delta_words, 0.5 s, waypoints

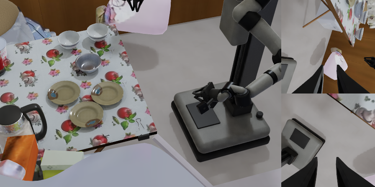R -29 1372 1865, -1 95 -31, -76 19 62, 27. L 247 1406 1277, -72 50 49, -41 -87 29, 19. Base. Camera 1511, 0 74 67, 100 0 0

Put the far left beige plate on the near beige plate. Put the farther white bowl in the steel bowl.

R right 0 L right 0 tipaway 0 close 1 B524499500
